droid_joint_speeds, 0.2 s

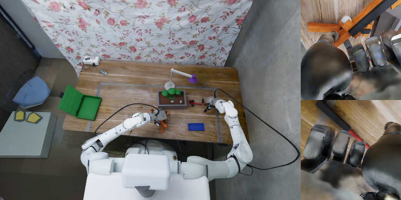R joints -37 -72 -28 -85 -23 13 36, 539 -426 58, -14 27 -95, -99 6 16, 60, tips 25 -124 249, 25 -197 248, 29 -143 144, 51 -139 138, 63 -148 117. L joints 34 36 53 -119 61 -5 -48, 399 -82 75, 3 2 -100, 73 -68 1, 14, tips -40 157 226, -39 181 226, -14 157 133, 6 159 130, 24 168 117. Camera -83 -30 1392, 45 3 -89, 4 -100 -1

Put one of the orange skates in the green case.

[-0.35, -0.07, 0.30, -0.17, 0.09, 0.05, -0.03, 0.29, -0.003, 0.007, 0.001, -0.005, -0.014, 0.001, 0.000, 0.000, 0.000, 0.000, 0.000, 0.000, 0.000, 0.000, 0.000, 0.23, 0.24, -0.24, -0.21, -0.01, 0.31, -0.04, 1.00, 0.000, 0.000, 0.000, 0.000, 0.000, 0.000, 0.000, 0.000, 0.000, 0.000, 0.000, 0.000, 0.000, 0.000, 0.000]
